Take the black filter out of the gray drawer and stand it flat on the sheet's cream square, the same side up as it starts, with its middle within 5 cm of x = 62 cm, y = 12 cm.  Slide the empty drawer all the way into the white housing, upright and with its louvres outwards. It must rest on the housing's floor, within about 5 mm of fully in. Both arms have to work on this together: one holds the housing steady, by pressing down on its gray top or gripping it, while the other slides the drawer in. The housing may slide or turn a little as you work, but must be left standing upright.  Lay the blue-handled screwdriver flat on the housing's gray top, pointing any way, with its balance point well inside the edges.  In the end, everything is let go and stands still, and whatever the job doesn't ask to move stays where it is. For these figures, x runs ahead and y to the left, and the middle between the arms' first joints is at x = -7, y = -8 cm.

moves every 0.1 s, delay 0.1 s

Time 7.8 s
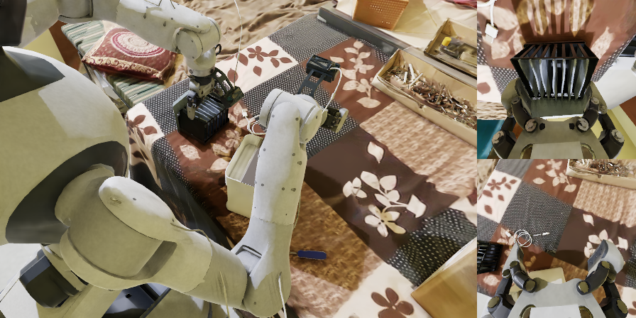C553 R553657408543559568585500447126e508664302 L472694441497600496441495419110e400604449

L492504491501501500500
L492506490502501499500
L492506490502502499504e497493501
L493505492e500493500
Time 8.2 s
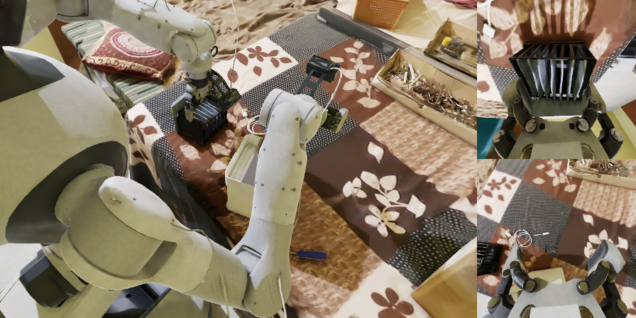C553 R553657408543559568585500447126e508664302 L471694439499600499441499419107e398603450

L494505494
L495505495500501502504
L495505495
L495505495
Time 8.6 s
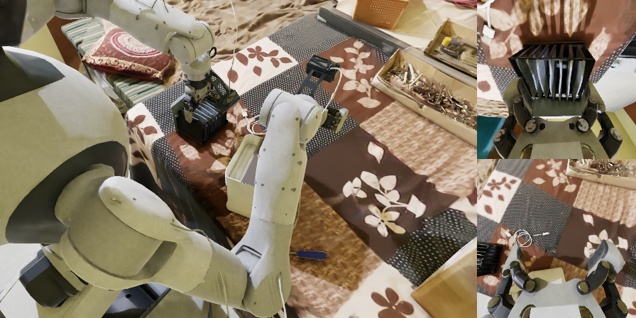C553 R553657408543559568585500447126e508664302 L470694439500600500441500420105e398601450

L495505495
L495505495
L495505495
L494505494
L493505493498500502500
L492504492498501502500
L492504491498501502500
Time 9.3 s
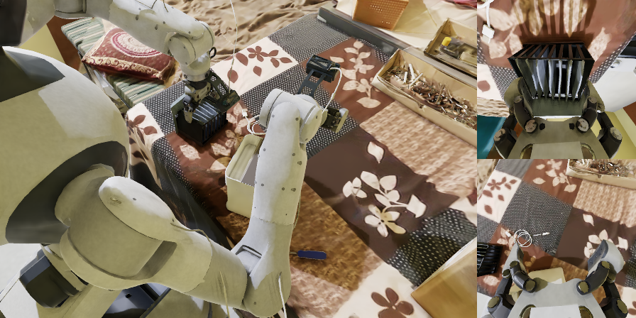C553 R553657408543559568585500447126e508664302 L470694438500600500441500419103e398601450

L491505490498501503500
L491505490498501503500
L493505491498501502500
L494505492
